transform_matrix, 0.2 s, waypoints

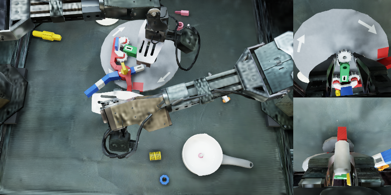R -33 32 124, 47 -4 -88, 8 100 0, 12. L 88 -21 130, 0 0 -100, -97 24 0, 34. Camera -263 -23 776, 33 1 -95, 2 -100 0
right matrix: -0.879 0.084 0.469 -0.033 0.076 0.996 -0.036 0.032 -0.471 0.004 -0.882 0.124; gripper: 0.012
left matrix: -0.237 -0.971 0.002 0.088 -0.971 0.237 -0.001 -0.021 0.000 -0.002 -1.000 0.130; gripper: 0.034

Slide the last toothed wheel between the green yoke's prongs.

right gripper: 0.000
left matrix: -0.237 -0.972 -0.001 0.092 -0.972 0.237 0.001 -0.009 -0.001 0.001 -1.000 0.130; gripper: 0.000
